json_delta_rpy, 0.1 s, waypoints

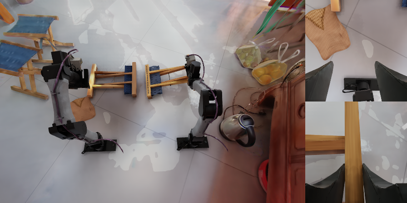R 524 -348 149, 92 -13 -36, -1 -94 33, 27. L 280 357 305, 47 1 -88, 2 -100 0, 67. Camera -182 -21 990, 46 -3 -89, -3 -100 1

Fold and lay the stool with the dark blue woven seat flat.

{"right": {"position": {"x": -12.2, "y": 0.4, "z": -53.3}, "rotation": {"roll": 6.9, "pitch": 4.1, "yaw": 0.0}, "grip": 0.19}, "left": {"position": {"x": 0.3, "y": 0.1, "z": -0.3}, "rotation": {"roll": -0.3, "pitch": -0.5, "yaw": 0.1}, "grip": 0.78}}
